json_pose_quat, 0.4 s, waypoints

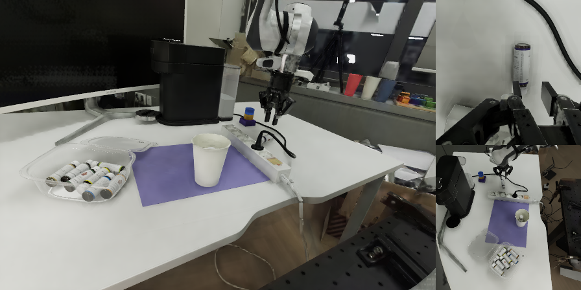R 594 -295 86, 1 1 -100, -97 -23 -1, 30. Camera 44 253 321, 77 -48 -43, -48 -87 11
{"arm": {"position": [0.594, -0.295, 0.086], "rotation": [0.005, -0.784, 0.620, -0.001], "gripper": 0.030}}

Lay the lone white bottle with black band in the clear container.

{"arm": {"position": [0.595, -0.296, 0.079], "rotation": [-0.001, -0.788, 0.616, 0.002]}}
